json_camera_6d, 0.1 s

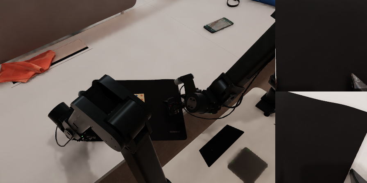R 143 31 858, -54 -7 84, 82 -27 50, 86. L -151 80 826, 20 -21 96, 98 10 -18, 87. Camera 704, 0 -63 -77
{"right": {"position": [0.143, 0.031, 0.858], "rotation": [-0.188, -0.960, -0.206, 0.820, -0.269, 0.505], "gripper": 0.086}, "left": {"position": [-0.151, 0.080, 0.826], "rotation": [0.059, -0.973, -0.225, 0.979, 0.100, -0.178], "gripper": 0.087}}

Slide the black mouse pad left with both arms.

{"right": {"position": [0.116, 0.045, 0.839], "rotation": [-0.173, -0.972, -0.159, 0.799, -0.233, 0.555], "gripper": 0.087}, "left": {"position": [-0.141, 0.086, 0.824], "rotation": [0.012, -0.976, -0.216, 0.970, 0.064, -0.235], "gripper": 0.087}}
